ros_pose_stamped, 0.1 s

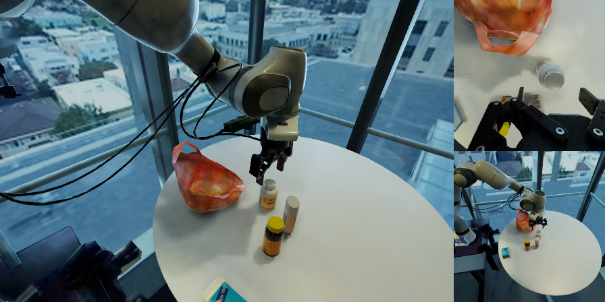R 630 -148 133, 3 0 -100, 99 -14 3, 88. Camera 173 -380 546, 63 55 -55, 66 -75 0
pose: {position: {x: 0.6303, y: -0.1477, z: 0.1326}, orientation: {x: 0.756, y: 0.654, z: 0.013, w: 0.009}}
gripper: {position: 0.0879}

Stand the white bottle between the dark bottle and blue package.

pose: {position: {x: 0.6384, y: -0.1461, z: 0.1335}, orientation: {x: 0.766, y: 0.643, z: 0.002, w: 0.000}}
